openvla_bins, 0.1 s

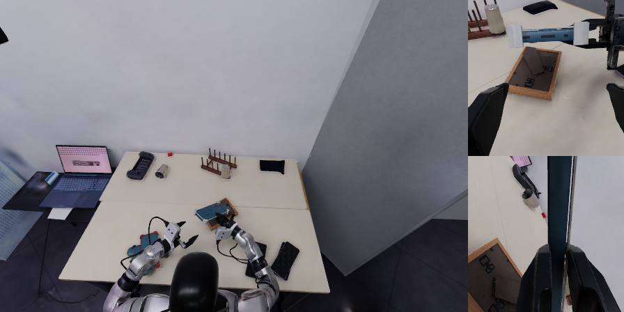R -80 281 952, -75 -46 47, 34 -89 -32, 12. L -192 318 876, 65 -27 71, 73 49 -48, 82. Camera 1036, 2 -70 -71

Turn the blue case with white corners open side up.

128 128 128 98 110 146 1 128 128 128 128 128 128 255
